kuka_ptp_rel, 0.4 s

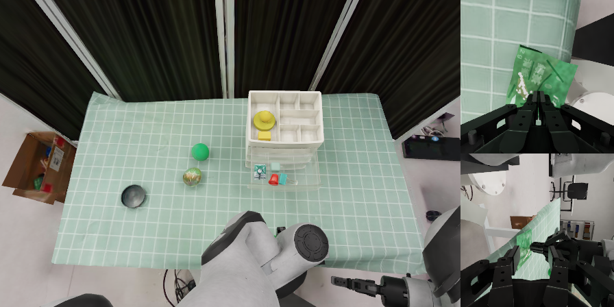R joints 1 32 -53 -155 53 86 33, 184 -287 83, 14 94 -31, 5 31 95, 38. L joints -57 17 1 -142 -1 158 -16, 259 -136 35, -2 2 -100, -99 -11 2, 1. Camera 233 5 869, 38 3 -92, 4 -100 -1

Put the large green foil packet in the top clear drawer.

R: PTP_REL {A1 0.81, A2 0.90, A3 3.38, A4 -1.34, A5 4.00, A6 1.53, A7 -0.87}
R: GRIP(38.3)
L: PTP_REL {A1 1.48, A2 -7.91, A3 1.53, A4 -4.76, A5 0.48, A6 -3.00, A7 2.52}
L: GRIP(0.0)
